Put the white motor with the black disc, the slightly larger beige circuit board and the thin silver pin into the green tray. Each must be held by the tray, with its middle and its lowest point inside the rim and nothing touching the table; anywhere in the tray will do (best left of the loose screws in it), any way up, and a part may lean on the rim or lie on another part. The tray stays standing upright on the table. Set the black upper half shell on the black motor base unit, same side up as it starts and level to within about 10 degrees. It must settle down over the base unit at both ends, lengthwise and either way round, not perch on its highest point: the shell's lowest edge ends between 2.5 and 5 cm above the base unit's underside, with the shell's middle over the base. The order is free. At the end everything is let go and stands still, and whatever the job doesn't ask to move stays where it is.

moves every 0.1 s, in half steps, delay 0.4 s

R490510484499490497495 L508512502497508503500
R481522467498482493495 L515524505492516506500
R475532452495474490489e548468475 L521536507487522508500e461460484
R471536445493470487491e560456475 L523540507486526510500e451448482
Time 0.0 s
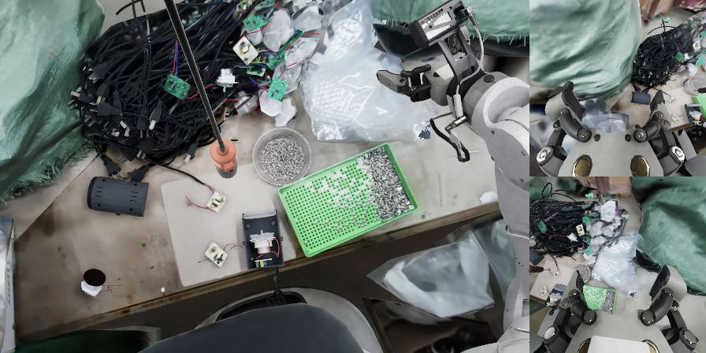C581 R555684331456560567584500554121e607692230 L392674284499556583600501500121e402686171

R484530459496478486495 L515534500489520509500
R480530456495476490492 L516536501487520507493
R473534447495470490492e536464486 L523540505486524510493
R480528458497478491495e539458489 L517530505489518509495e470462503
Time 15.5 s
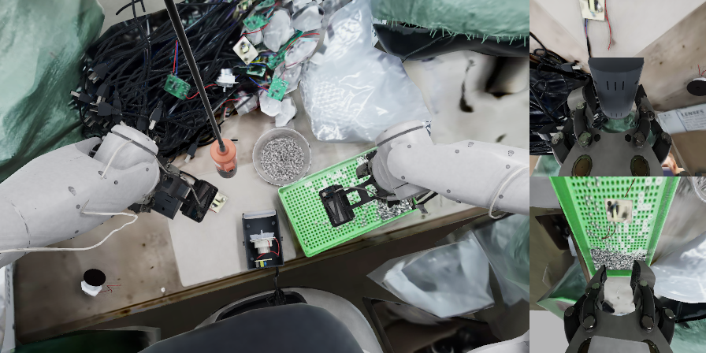C581 R556743288500600500462500593043e619642260 L451742284501600500455501411068e418620242

R550500522503508499491 L530496472500518500490
R557500524502508501491 L537494463500520500490
R573500529500512500495 L547494450500524500490
R548498519500510500500 L531496468500518500490
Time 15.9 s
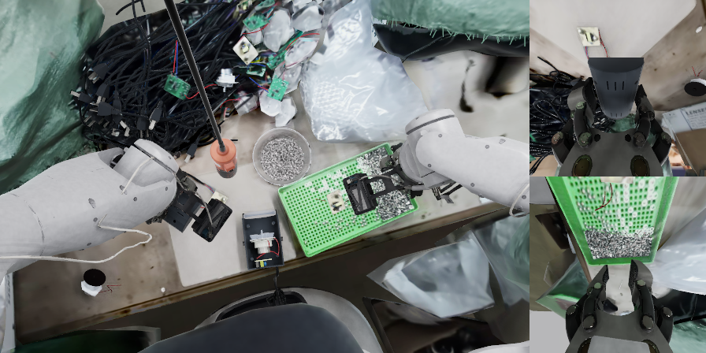C581 R567743292500600499467501594036e624642254 L458741278501600500443500418068e422616243

R547500523502508501493 L529496467500518500490
R557502526502508501493 L535494463500520500490
R572504531501512498495 L545494451500524500490
R546502521500508500500 L529496469500516500490
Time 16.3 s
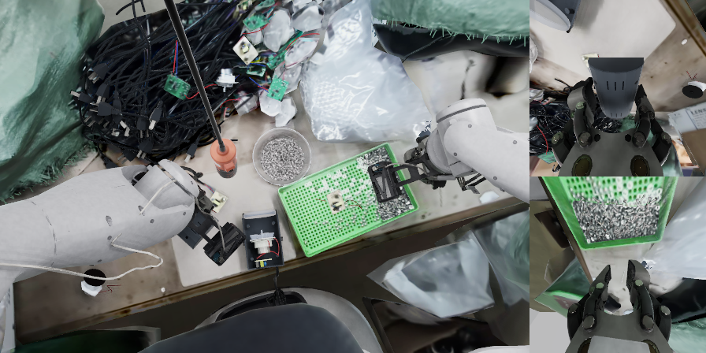C581 R578744296501600499472501596027e627642249 L465740271501600500433500426068e425615244

R545506523502508501500 L522496478500512500490
R550510522502508501500 L518496483501510503490
R556512522501508498500 L519496479500510500490
R543510516 L516498482500508500490
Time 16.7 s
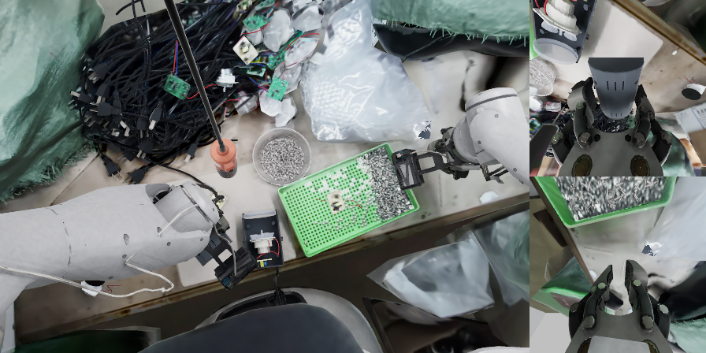C581 R589745300500600499477501597021e629641246 L472739264501600500423500436068e428613245

R528508511500504500500 L509498490500506500490
R520508509 L506498495
R520506509500502500500
R518506508
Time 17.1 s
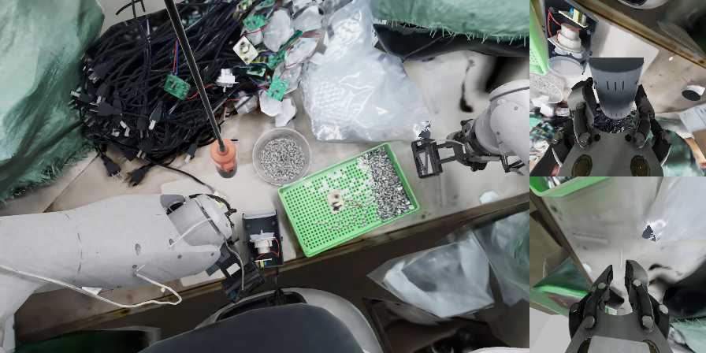C581 R598746304500600500482500598020e629642245 L476739260500600500419500441068e430613245

R513506506498502499500
R509504505
R507504504
R509504505500502500500
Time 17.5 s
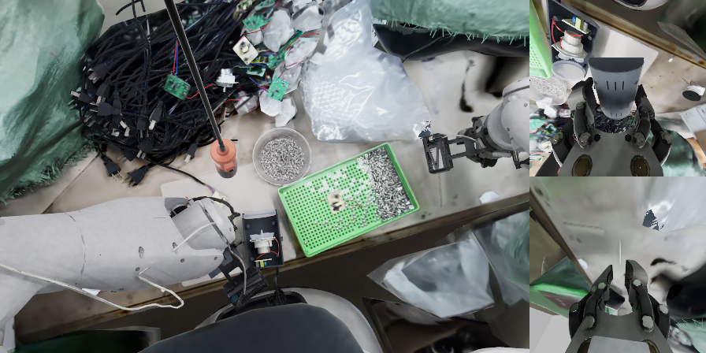C581 R603748306500600500484500599020e629642245 L477739259501600500418500442068e430613245

R509504505
R507504504
hold
hold
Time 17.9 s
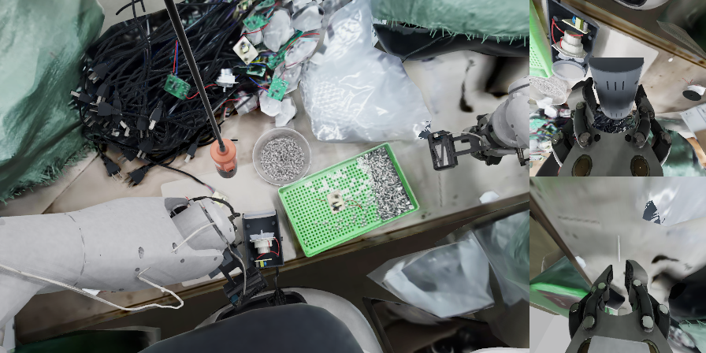C581 R606748307500600499485501599020e629642246 L477739259501600500418500442068e431613245

hold
hold
hold
hold
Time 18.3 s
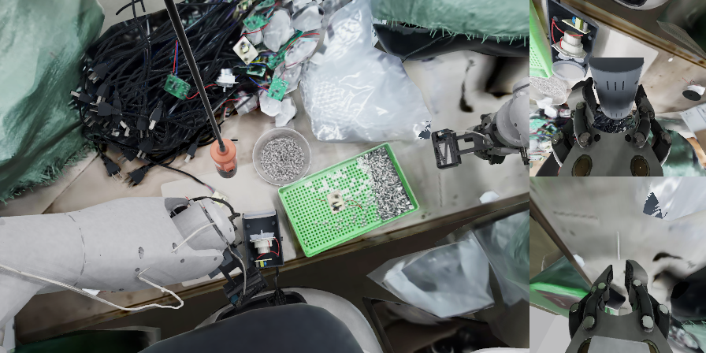C581 R607749307500600499486501599020e629642246 L477739259501600500418500442068e431613245

hold
L518500502500512500490
L537498501500522500490
L560498502500530500490
L570498503500536500490
L577498503501540498490
L577498503501540498490
L546500502500522500490
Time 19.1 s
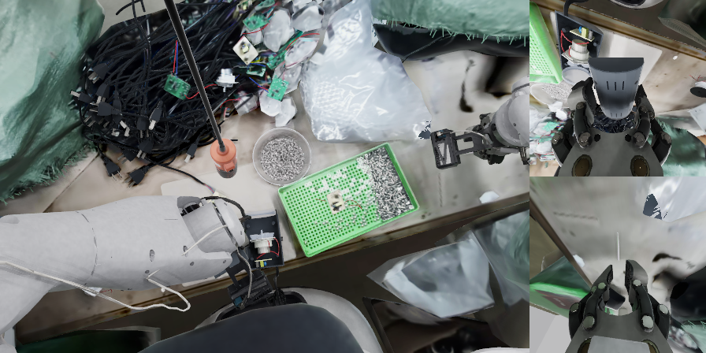C581 R607749307500600499486501599020e629642246 L482738259500600500412500452068e435613246

L535508503500516500490
L537518503500520500490
L528534498500514500490
L509548499
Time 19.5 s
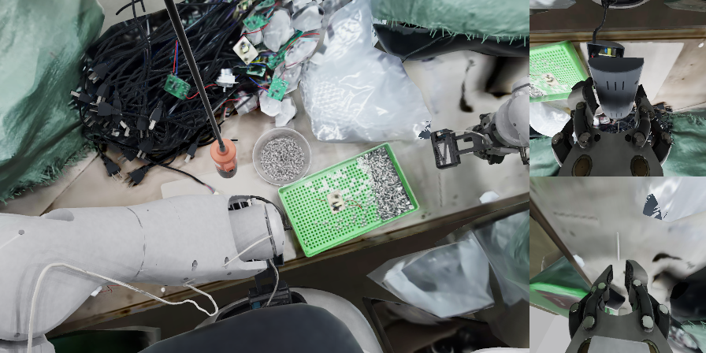C581 R607749307500600499486501599020e629642246 L496738260500600500403500476068e445615248

L498552499
L501548498
L501538498e492544506
L501530498e486540504
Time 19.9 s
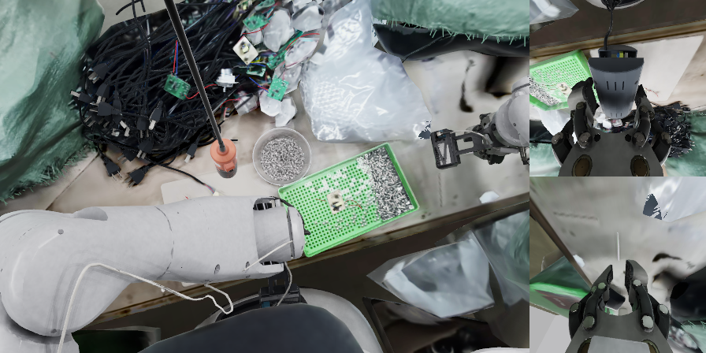C581 R607749307500600499486501599020e629642246 L501742260500600500401500487068e451618249

L503516499499498497516
Re499490504 L502506501498498499516
Re499490504 L499500502500498500514
R499496504
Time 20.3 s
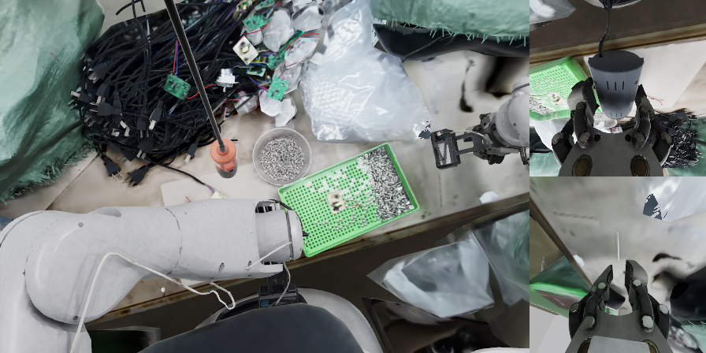C581 R607749307500600499486501599020e629642246 L501750260500600500401500487068e452625250

R497498503
hold
hold
R492520498503498499500
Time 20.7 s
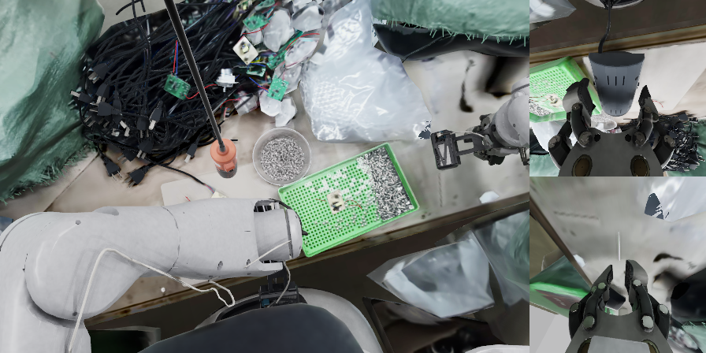C581 R607749307500600499486501599020e628641247 L501751260500600500401500487082e451628250

R485542495500494500500
R488552490498494499500
R499550496
R504538495 L500482500
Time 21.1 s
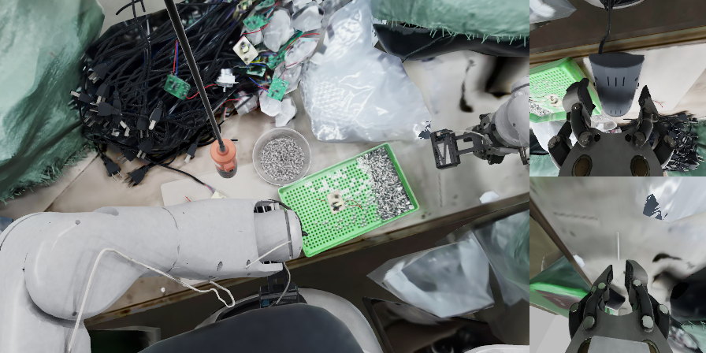C581 R606750308500600500486500599020e628641247 L501751260500600500401500486082e451628250

R504528495 L500464500
R503516497 L501454503
R503508499 L501460503
R503506499 L499466502
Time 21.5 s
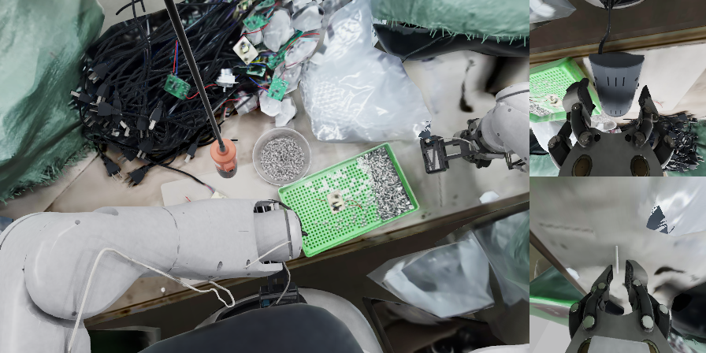C581 R604758307500600500484500599020e625642252 L501751260500600500401500486082e451627250

R503504499 L499472502
R503504499e494492511 L499480502
R503506499e492492512 L499484502
R503506499 L498486499
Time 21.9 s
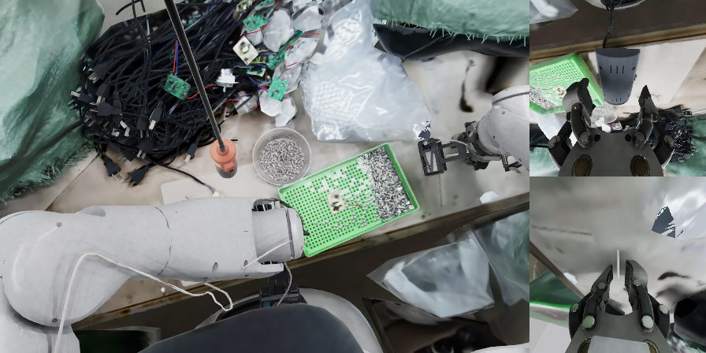C581 R605761307500600500484500599020e624643253 L501744260500600500401500486082e449622250

R503508499 L500486500
R503508499 L499486502e510478495
R503510497 L499486502e510476495
R503510497 L497486501
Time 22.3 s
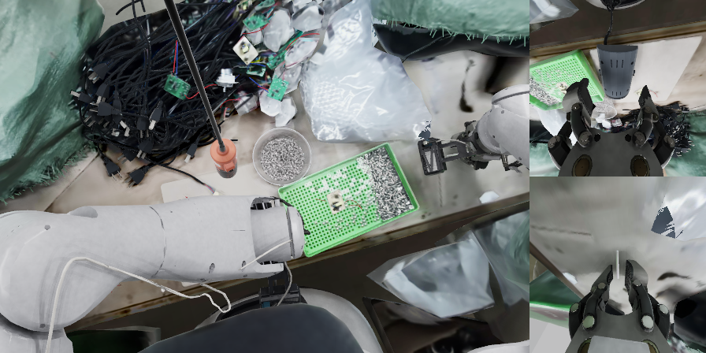C581 R604761307500600500483500599021e623642254 L501740260500600500401500486082e448619249

R503510497 L500492500
R503510497 L500496500
R503510499
R503510497
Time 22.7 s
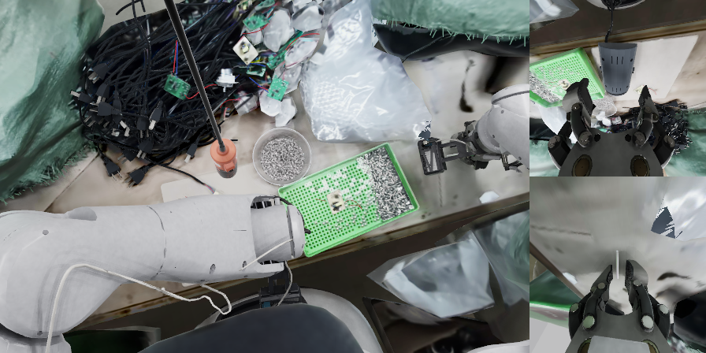C581 R604761307500600500483500599021e623642255 L501737260500600500401500486082e449616248

R503510497
R503510499
R503510497
R503510497
R503510497
R503510497
R503510499
R503510499
R503510497
R503510497
R503506497 L475500494500492500500
R503500497 L449502488500484500500
R503500497 L431504485500480500500
R501502496 L428504482500478500500
R503502499 L430504482500478500500
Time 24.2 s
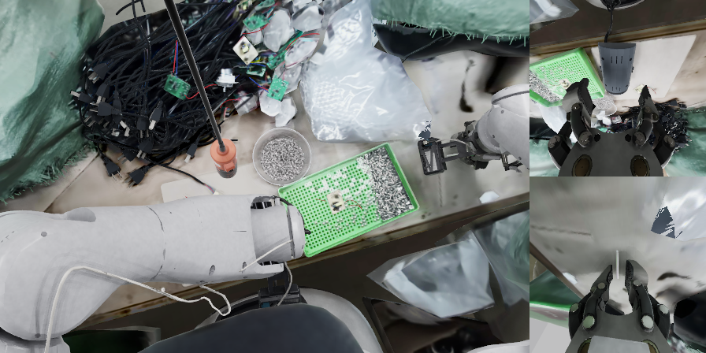C581 R604761307500600500483500599021e623642255 L501737260500600500401500485082e448615248

L432504483498480499496e458482487
L430504484497478501500e457484484
L427504485499478502500
R503502499500500500495 L430504484500478500500
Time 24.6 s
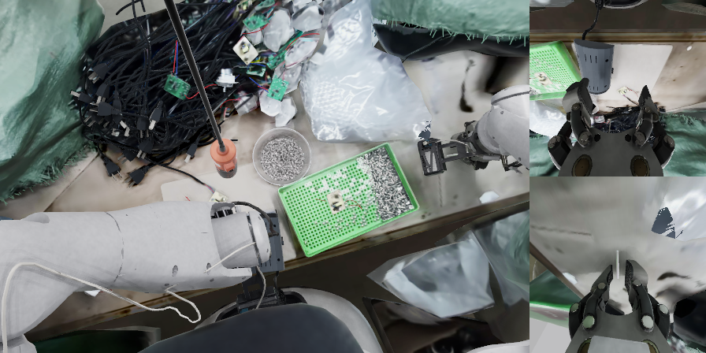C581 R604761307501600500483500599021e623642254 L488737257501600500404501471082e438613247

R503502499500500500495e495490509 L426504481500478500500
R503502499500500500491e493490510 L428504482500478500500
R502502501500498500492 L428504482499478502500
R512506489497500497493 L428502483499478502500
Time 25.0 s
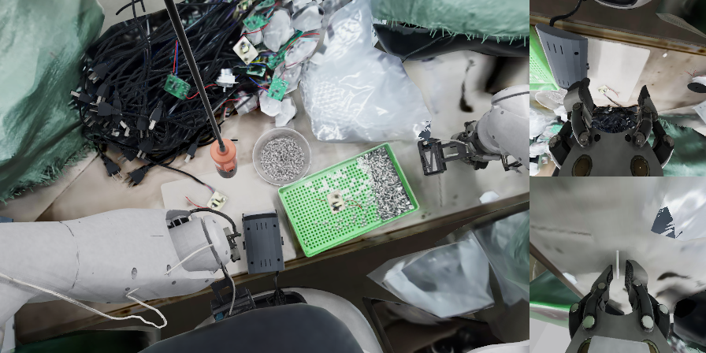C581 R604761307500600500483500599020e623642255 L474738254501600500410501457079e428610244

R511506491 L430502484500478500500e436504465
R503502497 L430504484500478500495e433506460
L429506480500476500495
Re495490509 L431506480500478500495
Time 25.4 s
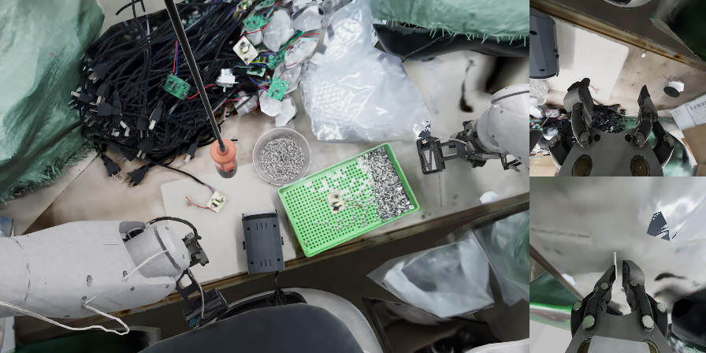C581 R604761308500600500483500599009e623641255 L460738250501600500417500444079e418609239

R501500498500500500495e493488510 L430504484500478500500
R503500499500498500495 L428504483499478502500
R500500500 L500500500500500500500
R500500500 L500500500500500500500
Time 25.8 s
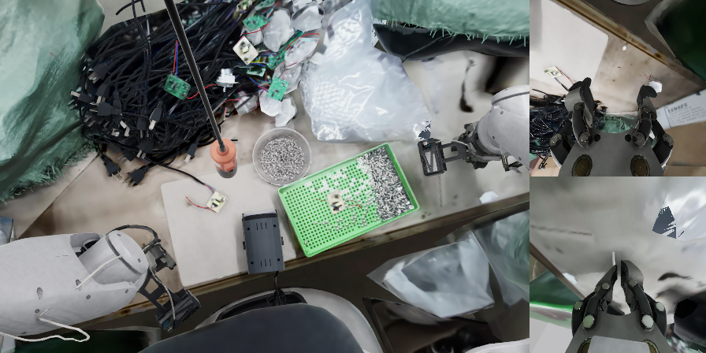C581 R605761307500600500483500599005e623641255 L446739247501600500427501432075e406609231

L494500498
R500498500500500500505 L483502495
R500498500
R502500501
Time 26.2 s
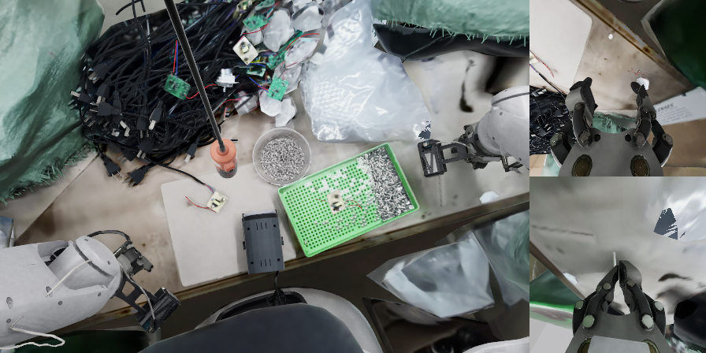C581 R604762307500600500483500598000e622640256 L438739245501600500433500426073e401608226

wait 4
R500492500 L477502495500492500500
R500484500 L451504489500484500500
R503486497501502498514 L435504486500480500500
R504494493500502500510 L438502489500482500500
R504498489500500500506 L449502490501484503500
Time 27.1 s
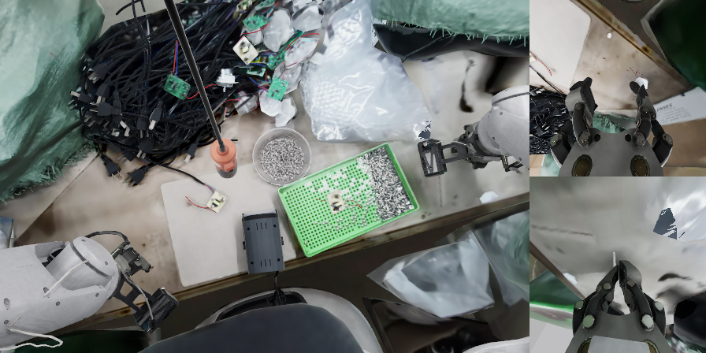C581 R604761307500600499483501598000e623640256 L436740244501600500435500424073e400608225

R505500491 L460502494501488503500
R504502495 L468500494500490500495e479504472
R503504499 L474500496500492500495e481504473
R500504500 L478500497500492500500
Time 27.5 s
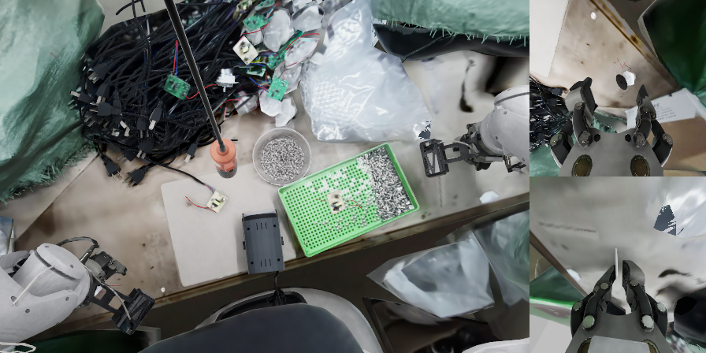C581 R605759306501600499483501599010e624640254 L425740242501600500444500417073e394608218

R501504498 L480500496
R500504500 L482500496499496502500
R500504500e493490510 L484502497
Re493490510 L490500499500496500500
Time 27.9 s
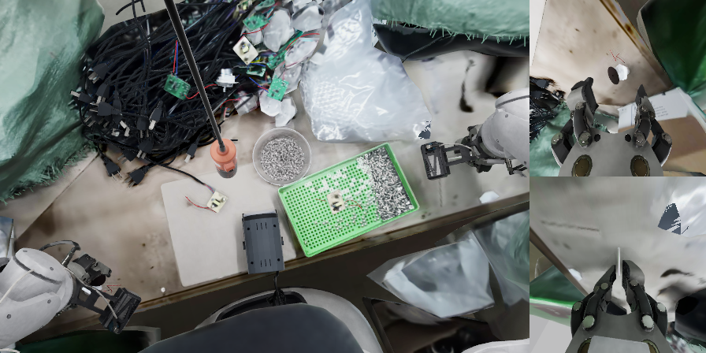C581 R606760305501600500483501599010e624640253 L420740240501600500450500414069e391608214

R499502504 L494500500
R497504503
R498508499
R498510499
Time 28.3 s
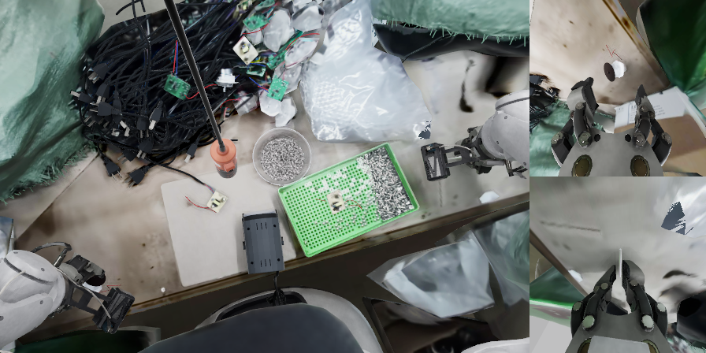C581 R606760304501600499483501599010e624639254 L417741240500600500452500412069e390608212

R500506500
hold
hold
hold
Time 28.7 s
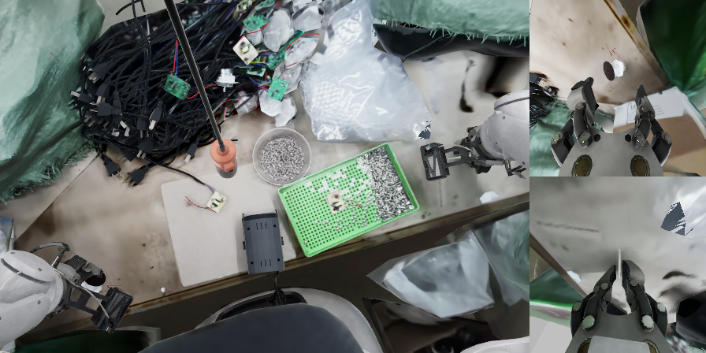C581 R606761305501600500483501599010e623639255 L416740240501600500452500412069e390608211

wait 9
R500502500 L510522503
R500500500 L517544507
L517558505
L511560504
L506550500
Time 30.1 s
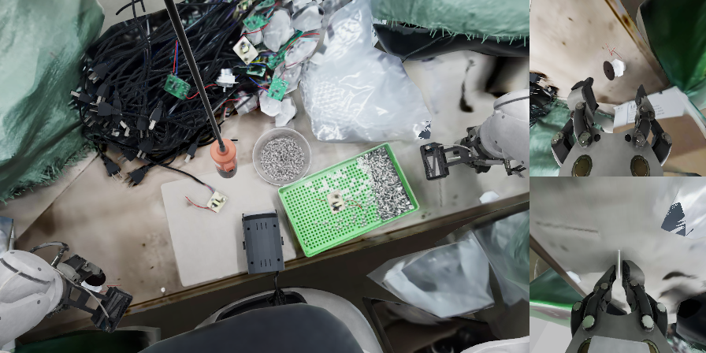C581 R606761305501600499483501599010e623639256 L416741240501600500453500412069e390609212

L503540499
R500502500 L500534500
R500504500 L499530502
R500504500 L501518503502502501495
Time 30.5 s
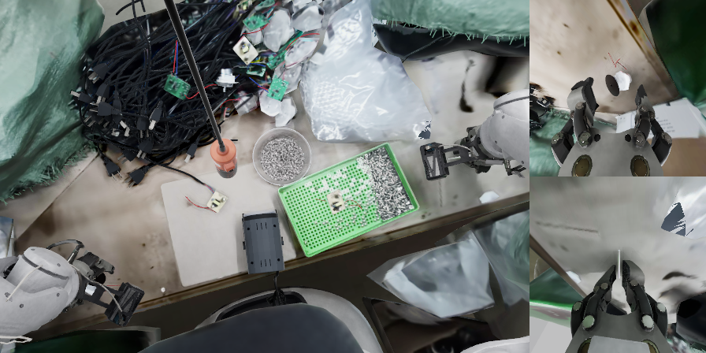C581 R606761305501600499483501599010e623639256 L419752241501600500453500412069e391617219

L503506503502502501495
L501500503500502500490
L501500503500502500490
L501500503500500500490e495504494
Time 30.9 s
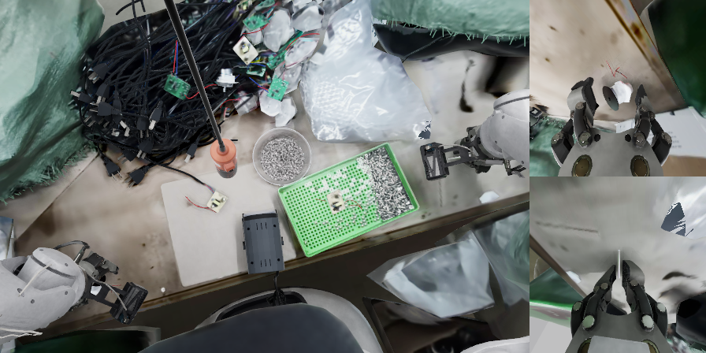C581 R606761305501600499483501599010e623639256 L419758241501600500453500412068e392622221

L501500503500500500490e495504494
L500500500500500500490
L500500500500500500490
L500500500500500500490
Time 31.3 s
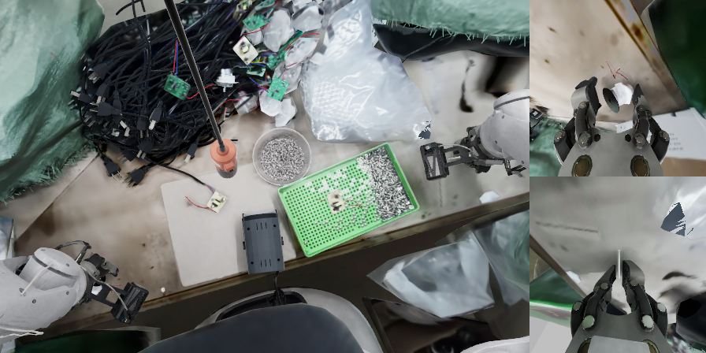C581 R606761305501600499483501599010e623639256 L419758241501600500453500412057e392623222

L500500500500500500490
L500500500500500500490
L500500500500500500490
L500500500500500500495
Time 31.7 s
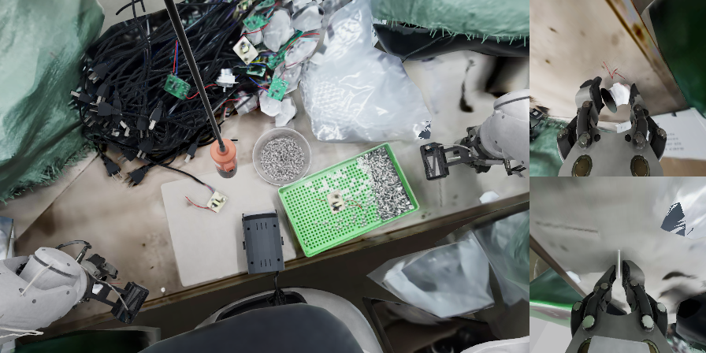C581 R606761305501600499483501599010e623639256 L419758241501600500453500412044e392623221

L500500500500500500495
R500504500500500500495 L500500500500500500495
R500504500500500500495 L500500500500500500505
R501502498500500500495
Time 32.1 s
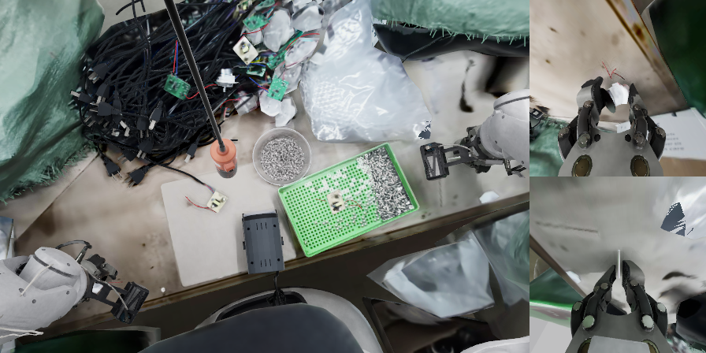C581 R606761305501600499483501599010e623639256 L419758241501600500453500412041e392623221

hold
Re496494507
Re496494507
R500500500500500500505
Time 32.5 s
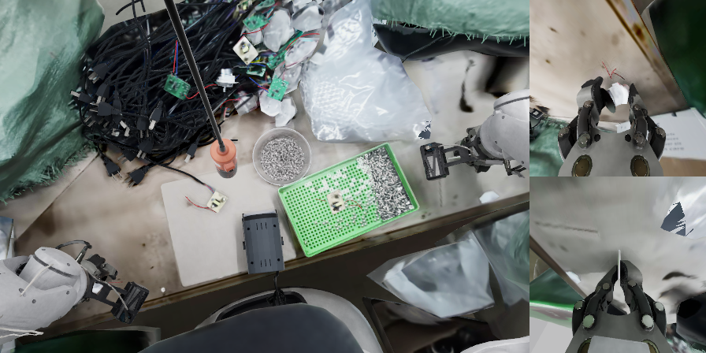C581 R606761305501600500483501599003e623639256 L419758241501600500453500412041e392623221

hold
hold
R500482500
R500464500
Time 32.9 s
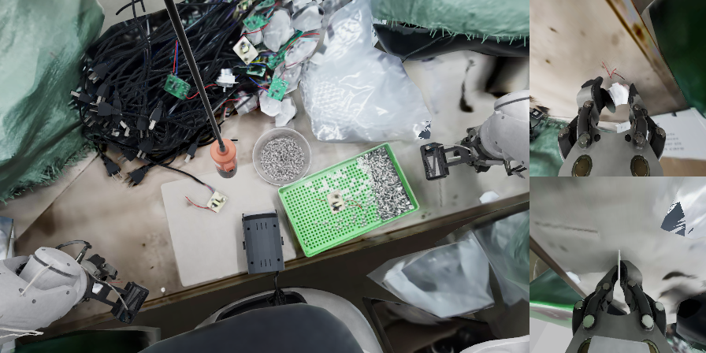C581 R606761305501600500483500599002e622638256 L419758241501600500453500412041e392623221

R499446504 L500480500
R499436504 L500460500
R496442505 L499440504
R496452507 L499432502
R496474505 L501450504
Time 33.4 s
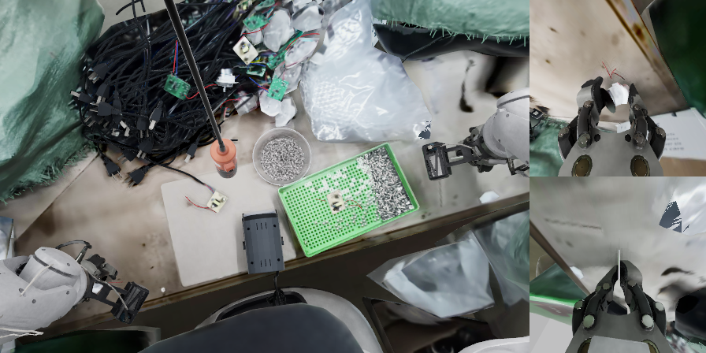C581 R606757304501600499483501598002e624637253 L419758241501600500453500412041e392622221

R496490505 L501472504
L500484500e492494485
L501486498e492496485
L501486503
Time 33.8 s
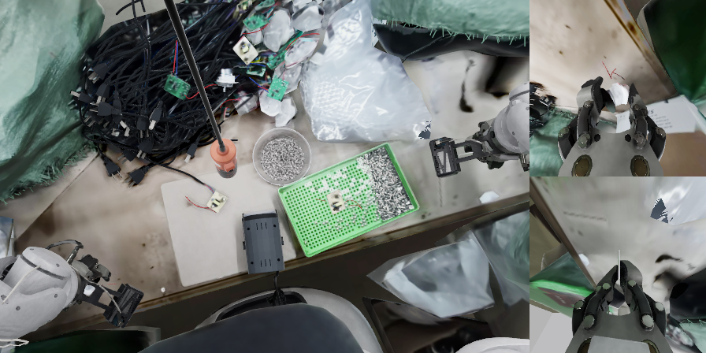C581 R606747305501600499483501598002e629637246 L419747241500600500452500412041e390615216

Re495488509 L501486504
Re494484511 L501490503
R501498504 L500494500
hold
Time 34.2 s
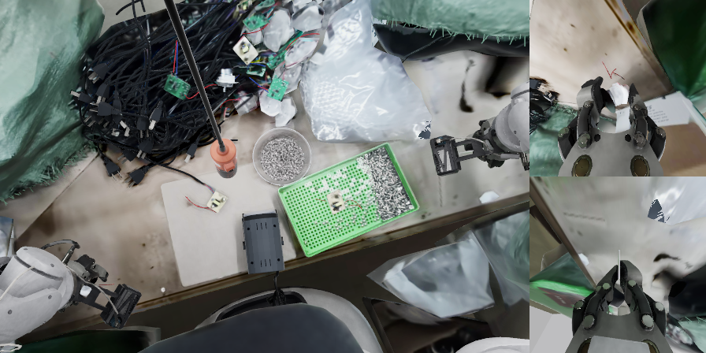C581 R606747305501600500483500599002e629637246 L419744241501600500453500412041e389613213

hold
hold
hold
hold
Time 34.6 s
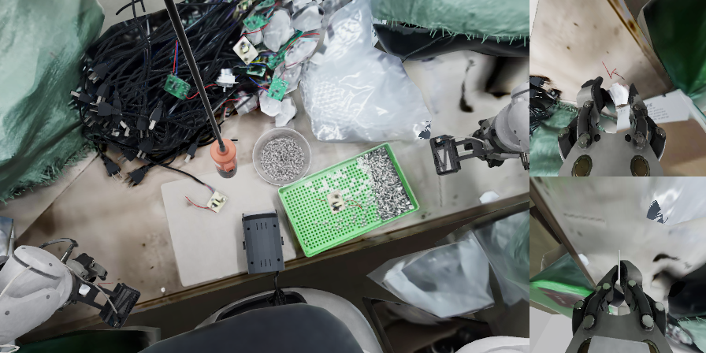C581 R606747305500600500483500599002e628636247 L419742242500600500452500412041e389611212

hold
hold
R483498493500510500500
R466498487500520500500
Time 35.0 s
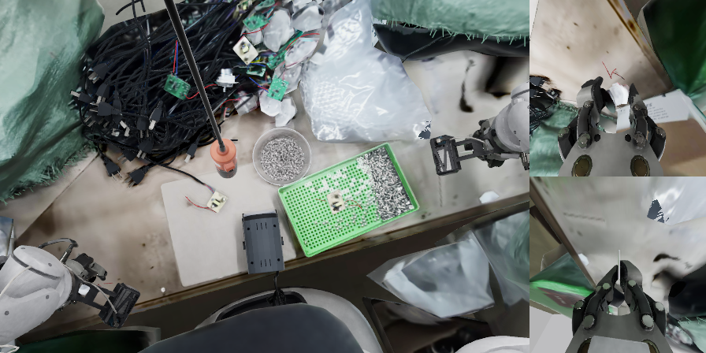C581 R606747305501600500483500599002e628635247 L419742241501600500452500412041e389611212

R446498479500526500500
R436498476500532500500
R427498471499534502500
R429496471498534499500
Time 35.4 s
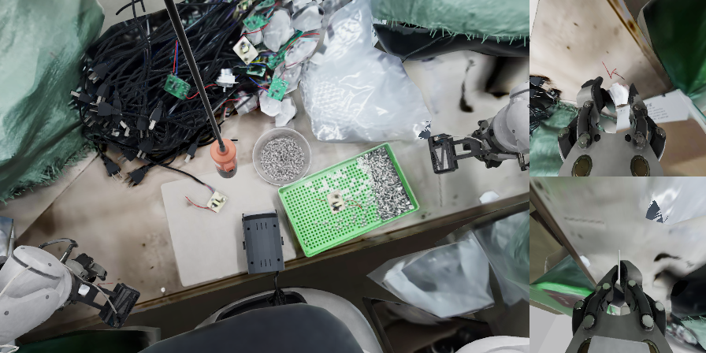C581 R604747304501600500489500599002e628635247 L419742241501600500453500412041e389611212

R429496471498532499500
R429498473498532499500
R430498469498534499500
R430498469498534499500e484506524
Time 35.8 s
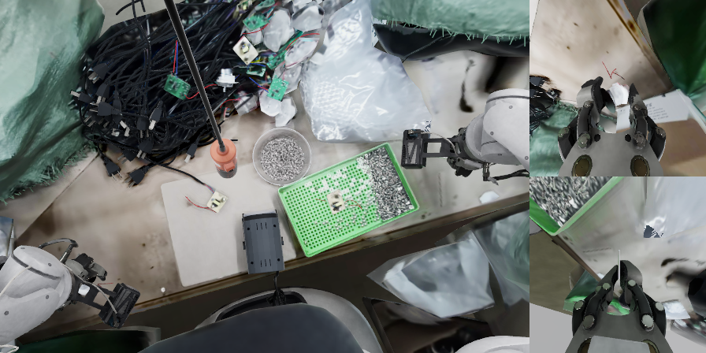C581 R591746300500600500515500599002e627634249 L419742241501600500453500412041e389611212

R430498469498532499500e482510524
R428500469499534502500
R428500469499534502500
R428498469498532499500
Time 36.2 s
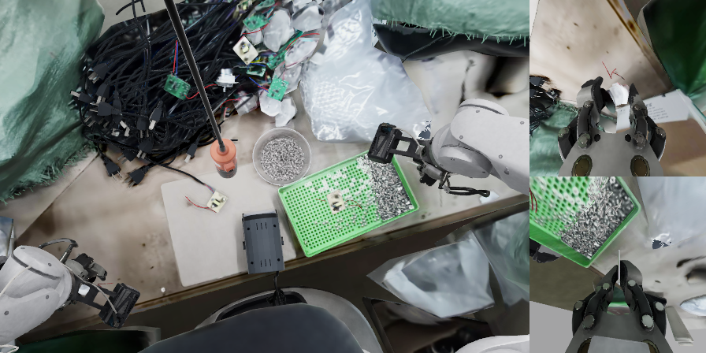C581 R577745295500600500541500591002e623632255 L419742241501600500453500412041e389611212

R433500473498532499500
R435502473499532502500
R443516476499526502500
R447528477498520499500
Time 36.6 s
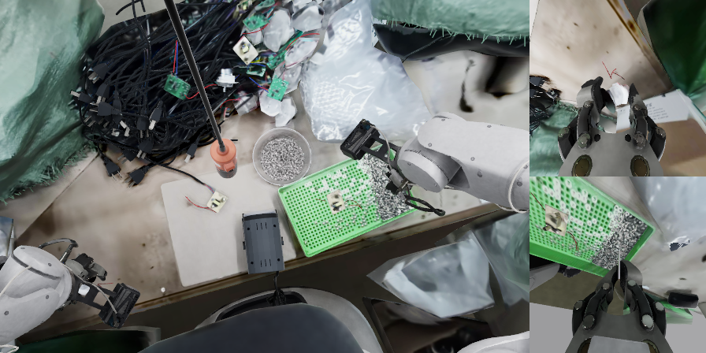C581 R564745290500600500565500576002e619634261 L419742241501600500453500412041e389611212

R469542484498510499500 L527496507500490500500
R488550490e484538512 L553492512500480500500
R502544494e493534502 L572490517500480500500
R500532494 L576490518500478500500
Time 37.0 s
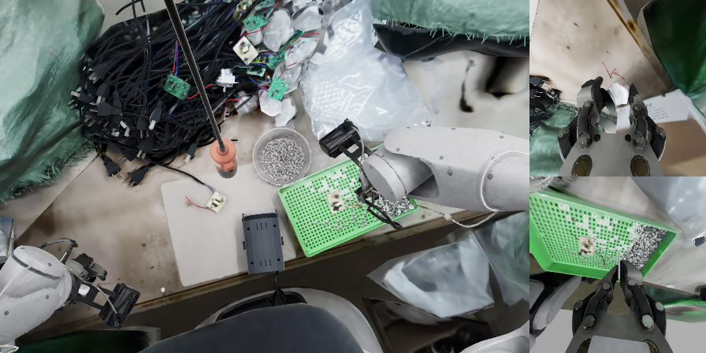C581 R551746286500600500580500560002e613636267 L419742241501600500453500412041e389611213

R499524497 L574490517501478498500
R499514497500498500515 L572492517503478499500e517522533
R498504499500500500515 L574492517502478501500e519524533
R498500499500500500511 L577490516500478500500
